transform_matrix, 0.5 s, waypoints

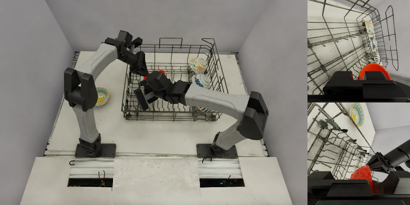R 286 6 203, 63 45 -63, 53 34 77, 55. L 337 46 183, 4 -75 -66, -31 -64 71, 4. Camera -193 15 858, 49 0 -87, 0 -100 0
right matrix: -0.560 0.535 0.633 0.286 0.828 0.339 0.447 0.006 0.025 0.774 -0.633 0.203; gripper: 0.055
left matrix: 0.951 -0.306 0.043 0.337 -0.170 -0.636 -0.753 0.046 0.257 0.709 -0.657 0.183; gripper: 0.004

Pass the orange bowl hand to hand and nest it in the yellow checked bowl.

right matrix: -0.564 0.526 0.637 0.285 0.826 0.336 0.453 0.007 0.024 0.781 -0.624 0.206; gripper: 0.074
left matrix: 0.953 -0.299 0.043 0.335 -0.168 -0.643 -0.747 0.047 0.251 0.705 -0.663 0.183; gripper: 0.000
